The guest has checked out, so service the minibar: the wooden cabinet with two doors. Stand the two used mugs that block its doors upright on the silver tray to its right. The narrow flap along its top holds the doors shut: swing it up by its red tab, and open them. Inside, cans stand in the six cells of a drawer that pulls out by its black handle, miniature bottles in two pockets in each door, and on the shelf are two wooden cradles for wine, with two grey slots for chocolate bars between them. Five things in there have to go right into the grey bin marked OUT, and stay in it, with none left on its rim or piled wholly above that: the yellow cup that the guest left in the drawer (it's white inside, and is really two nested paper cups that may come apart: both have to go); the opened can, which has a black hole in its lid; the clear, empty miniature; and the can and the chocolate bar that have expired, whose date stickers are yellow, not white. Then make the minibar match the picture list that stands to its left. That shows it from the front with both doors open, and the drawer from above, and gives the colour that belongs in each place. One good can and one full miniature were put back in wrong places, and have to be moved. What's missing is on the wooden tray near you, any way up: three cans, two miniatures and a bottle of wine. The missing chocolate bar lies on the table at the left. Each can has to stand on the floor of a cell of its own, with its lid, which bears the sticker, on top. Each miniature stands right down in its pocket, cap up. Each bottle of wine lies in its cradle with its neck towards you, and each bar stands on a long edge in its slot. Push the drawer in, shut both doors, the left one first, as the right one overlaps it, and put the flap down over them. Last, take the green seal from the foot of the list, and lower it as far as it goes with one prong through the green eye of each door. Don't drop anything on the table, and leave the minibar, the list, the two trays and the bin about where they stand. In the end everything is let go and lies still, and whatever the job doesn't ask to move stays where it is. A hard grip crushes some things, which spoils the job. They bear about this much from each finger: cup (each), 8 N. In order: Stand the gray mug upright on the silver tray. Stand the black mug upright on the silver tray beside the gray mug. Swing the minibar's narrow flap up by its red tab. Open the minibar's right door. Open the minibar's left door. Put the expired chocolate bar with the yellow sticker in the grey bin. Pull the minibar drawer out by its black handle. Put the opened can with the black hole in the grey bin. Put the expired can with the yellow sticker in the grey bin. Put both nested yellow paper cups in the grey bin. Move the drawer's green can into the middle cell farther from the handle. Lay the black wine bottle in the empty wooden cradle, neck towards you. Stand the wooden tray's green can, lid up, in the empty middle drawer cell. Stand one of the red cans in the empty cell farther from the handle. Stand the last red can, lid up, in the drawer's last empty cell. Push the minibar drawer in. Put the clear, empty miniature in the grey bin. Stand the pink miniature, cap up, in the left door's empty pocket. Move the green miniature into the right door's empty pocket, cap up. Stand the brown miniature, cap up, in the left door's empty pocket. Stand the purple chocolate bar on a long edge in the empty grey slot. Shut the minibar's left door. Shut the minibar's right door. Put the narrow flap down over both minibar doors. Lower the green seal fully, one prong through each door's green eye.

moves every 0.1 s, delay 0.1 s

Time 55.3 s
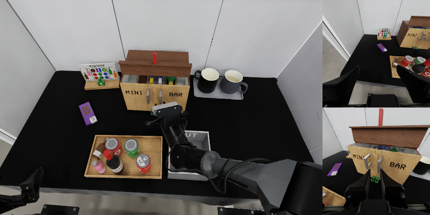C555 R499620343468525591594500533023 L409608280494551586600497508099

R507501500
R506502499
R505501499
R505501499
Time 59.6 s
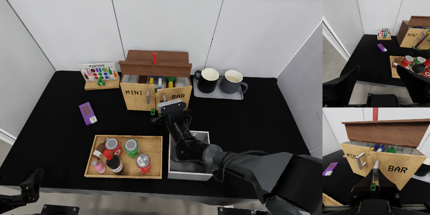C555 R503623347466525590593498536010 L409608280494551586600497508099

R536501481500495500500
R540501483500495500500
R537501487501496500500
R539501491501496500500
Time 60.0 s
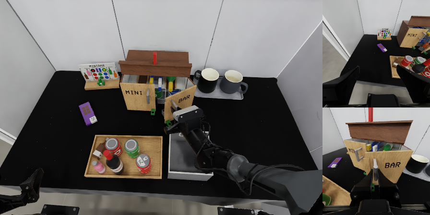C555 R513623340459526587590498543010 L409608280494551586600497508099

R542501494500496500500
R546501498500496500500
R546500502500497500500
R547500508500497500500
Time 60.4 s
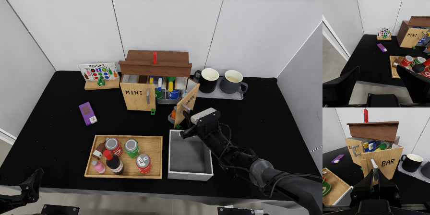C555 R524623338452526584586498550010 L409608280494551586600497508099

R550500513500497500500
R550499519500497500500
R546499524500496500500
R537499523500497500500
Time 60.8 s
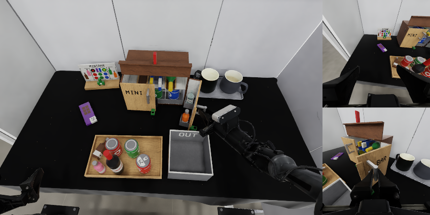C555 R538623340447526581583498556010 L409608280494551586600497508099

R532498526500497500500
R528497527501497501500
R524497526501497501500
R517497520
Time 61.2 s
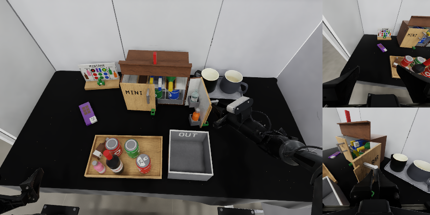C555 R548623348443526578580498559010 L409608280494551586600497508099

R512497517501498501500
R510497515
R510497515
R508497512501500501500
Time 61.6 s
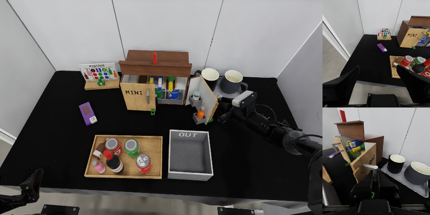C555 R552623353441526576579498562010 L409608280494551586600497508099

R506497511
R506497510501499501500
R506497511
R506497511
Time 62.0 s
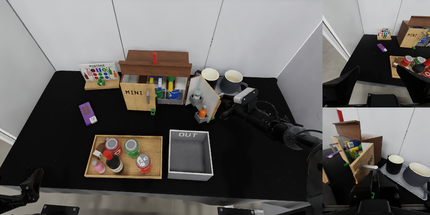C555 R553623356439526575578498563010 L409608280494551586600497508099

R505497510
R504497507501500501507
R503498504
R503498503
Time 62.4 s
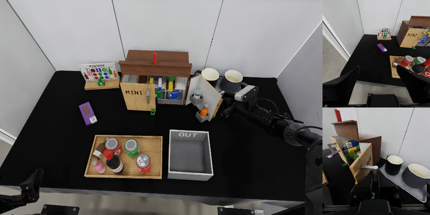C555 R554623358439526575577498564010 L409608280494551586600497508099

R502498502
R502497502
R502498502501501501514
R502498502501501501514
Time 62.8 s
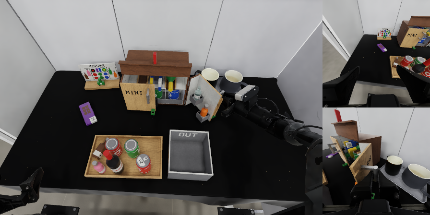C555 R554623358438526574577498564012 L409608280494551586600497508099

R501498501500501501508
hold
hold
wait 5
R508496489 L506494511501504500493
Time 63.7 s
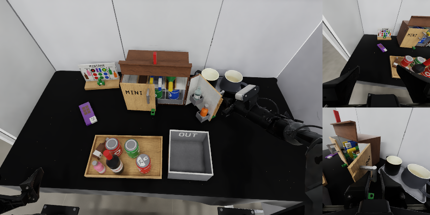C555 R555623358439526575577499563022 L409608280494551586600497508099

R516493479 L512487521501509500493
R522491479501503498500 L518481531503513499486
R522492484501505496500 L522477536504514498490
R521492491502507495500 L523476537505514498495
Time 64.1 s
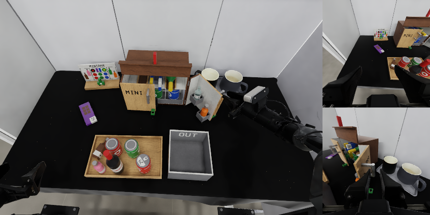C555 R561619354441524577579497561022 L412606286502552586600497499085

R519492498502509494500 L524478537505513498489
R518492504502511492500 L526479537505513498489
R519492509503513492500 L526481537505512498495
R519490510503514492500 L528482537506512497489
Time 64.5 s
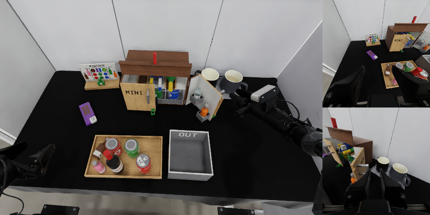C555 R567615354451524583584490553022 L420601297515549586599495485072

R519489510503515492500 L529484537506511497489
R518488509503514492500 L529485537505510497495
R519487507502514493500 L530487536505509497490
R520486506502515493500 L529488536506508497490
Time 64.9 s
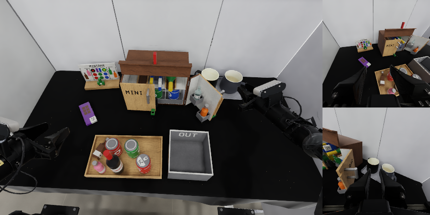C555 R574610357467524591591482538022 L429597308529546584596493471059

R520485505502515493500 L530489534506507497494
R520484503502515493500 L531492534506507497489
R521483501501515494500 L533495533505507497489
R520483500500515495500 L532497532505507498495
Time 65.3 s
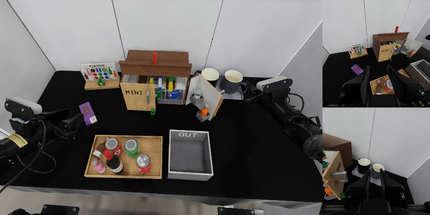C555 R581605358484524596594476522022 L439597319537542583593492463044

R520484497499515496500 L534499531505507497489
R519485494498516497500 L535501530505506497490
R519486492498516497500 L535502529505505497495
R517488488497515498500 L535506527504505498495
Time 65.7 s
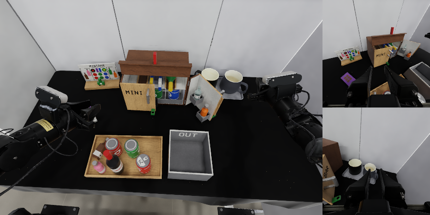C555 R587601358499525597596473508022 L449599327543540581590492456031

R516489485495515500500 L536507525505504498495
R514490484494514501500 L536508524505504498500
R510493480493513503500 L536511522505503499500
R506497477492512505500 L536513521505502499500
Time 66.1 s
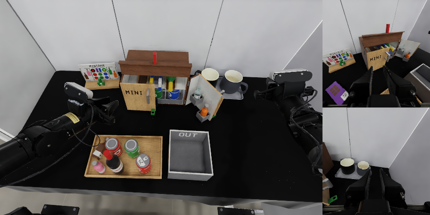C555 R594596352517529594596472491022 L462605336548538579587493450027

R504499476491511506500 L534514519505502499500
R498503473489509508500 L533517517505502500500
R492505470487507508500 L534518515505502500500
R489507471488504508500 L531516512505502501500
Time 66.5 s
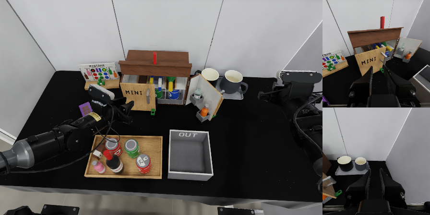C555 R594596344527539588596479480022 L473613341550536578585495448027

R483509470487502509500 L526513510505501501500
R477510468486500510500 L521511508505500500500
R477509472488499509500 L516507506504500500500
R477508474489497508500 L509502504503499499500
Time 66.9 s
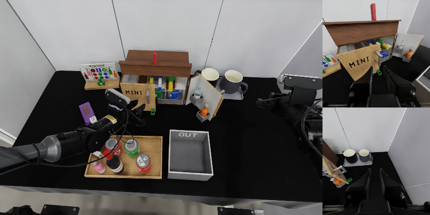C555 R589598334524553581597489479022 L482619343551535578584499446027

R478507478490495507500 L504497503
R478506480491495506500 L502494503
R480505483493495505500 L502495503
R485504487495496503500 L502495502
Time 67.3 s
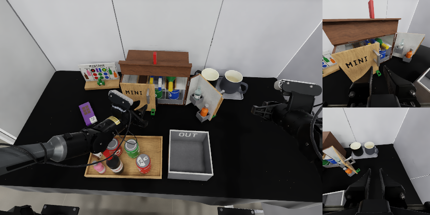C555 R582600327516563576598497482022 L483620343551534579584499446027

R488503489496496502500 L501497501
R489503491496496502500 L501498501
R490503491496496501500
R491502492496496501500
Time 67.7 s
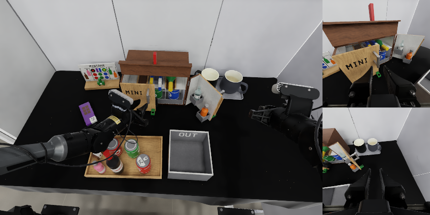C555 R578601324511566574599500485022 L483619344551532580584499446027

R491501493497496501500
R491501493497496501500
R492501494498497500500
R495501496498497499500
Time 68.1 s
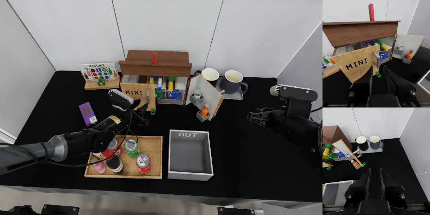C555 R575602322507568573599503487022 L483619344551532580584499446027

R497500497
R499501498
R499500498
hold
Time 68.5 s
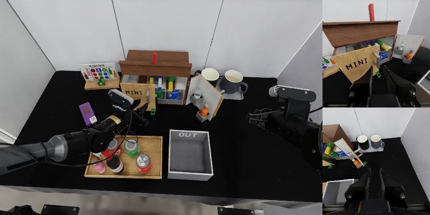C555 R575602321506569572599503488022 L483619344551532580584499446027

hold
hold
hold
hold
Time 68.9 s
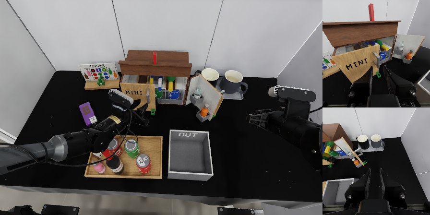C555 R574602321506569572599502489022 L483619344551532580584499446027

hold
L503502506
L506504511
L506505514
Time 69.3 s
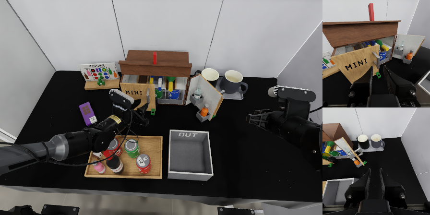C555 R574602321506569572599502490023 L484619345551532580584499446027

L503504511
L503503509
L504502508
L504502508
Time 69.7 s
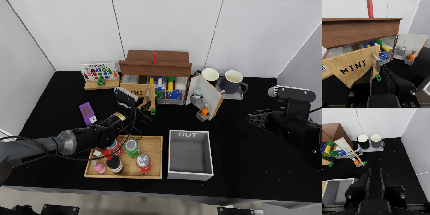C555 R574602321506569572599502490023 L486621348551533580584499446027

L504502507
L504502507500501500500
L504502507
L502501505
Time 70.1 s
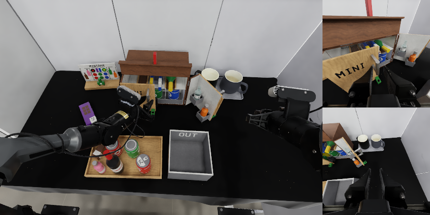C555 R574602321506569572599502490023 L488622350551532580584499446027

L500501503
L499501501499500500495
L498501501499500500495
L498501501499500500493
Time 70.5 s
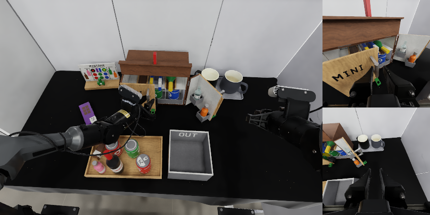C555 R574602321506569572599502490023 L489622351552532579584499446023

L498502501499500500493
L499502500499500501493
L500502499499500501493
L500501499499500501494
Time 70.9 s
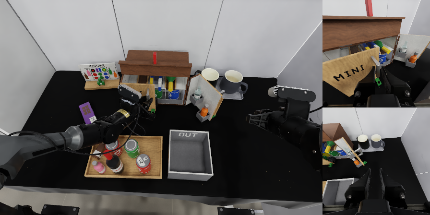C555 R574602321506569572599502490023 L489622351552532579584499446013

L500501500499500500495
L500501499500500500495
L500500499500500500495
L500500499500500500495
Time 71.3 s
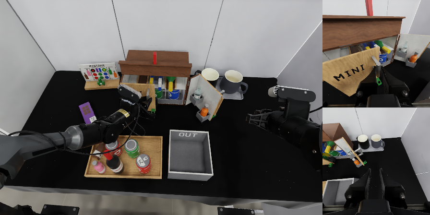C555 R574602321506569572599502490023 L489622351551532579584499446010

L500501499500500500506
hold
hold
hold
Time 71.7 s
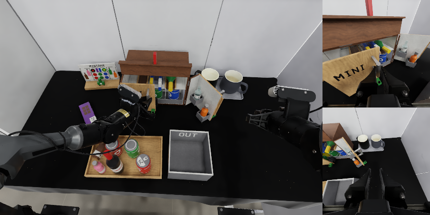C555 R574602321506569572599502490023 L489622351551532579584499446010

L491501490500501500500
L482501480500502500500
L470501474500503500500
L464502473500504500500
L470501479500503500500
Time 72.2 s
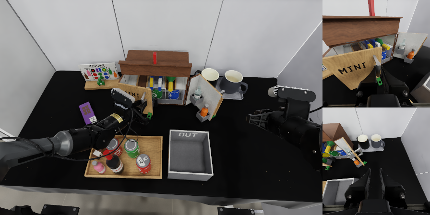C555 R574602321506569572599502490023 L483622346553533578583499444010

L468501483500503500500
L463501486500503500500
L468501488500503499500
L465501492500503499500
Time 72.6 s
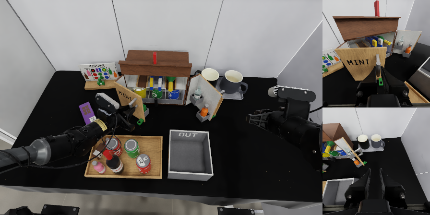C555 R574602321506569572599502490023 L472622341556533576581499441010

L461501495500503500500
L455501499
L452501503500503500500
L464500504
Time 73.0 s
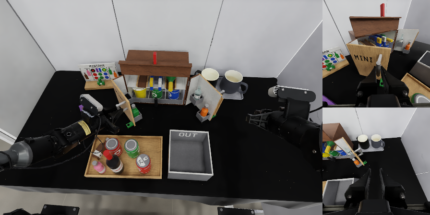C555 R574602321506569572599502490023 L461622339560533573578499437010

L464501510
L462500515500501500500
L466500515
L466500521500502500500
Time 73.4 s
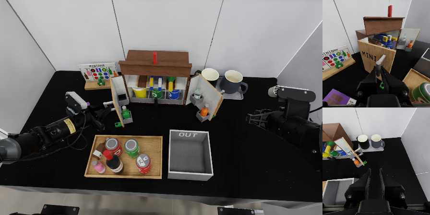C555 R574602321506569572599502490023 L450622342562533572576499435010

L464499526
L467499526500501500500
L472499528
L478499526500501500500
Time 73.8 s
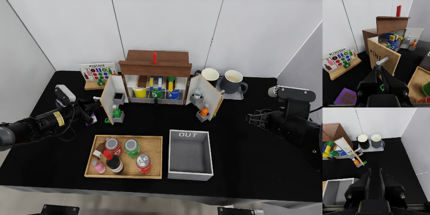C555 R574602321506569572599502490023 L440622349564533570574499433010

L481499525
L486498519500502499500
L489498516
L492498515
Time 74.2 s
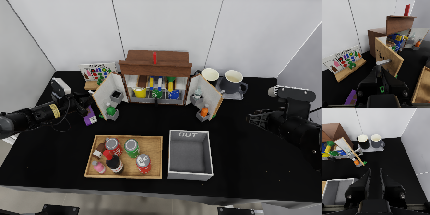C555 R574602321506569572599502490023 L435622356565533569573499432010

L492499514
L494499511
L495499510500500500500
L495498510
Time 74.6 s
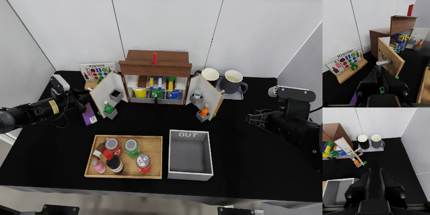C555 R574602321506569572599502490023 L433622359565533568572499431010

L495498511500501499500
L494499511
L495499509
L497499506
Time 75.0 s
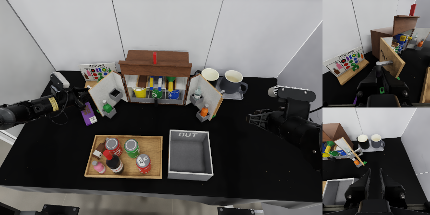C555 R574602321506569572599502490023 L432622362566533567572499430010

L497499504
L498499503
L498499503
L498499503
L498499502500500500514
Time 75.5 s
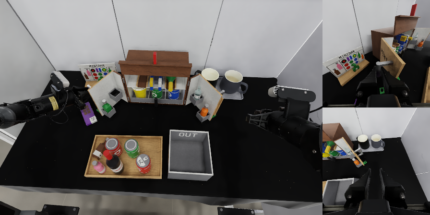C555 R574602321506569572599502490023 L432622363566533567571499430010

L498499501500499500514
L499499500500500500508
hold
hold
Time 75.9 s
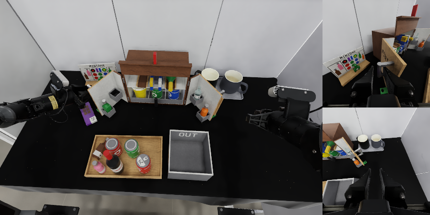C555 R574602321506569572599502490023 L431622363566533568572499430023

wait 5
R492495510 L492495491
R485490521499499501500 L483491481
R478487528499499502500 L479485482502497501500
R476489531497498502500 L480483487504495502500
R474492531497498501500 L482482493505493503500
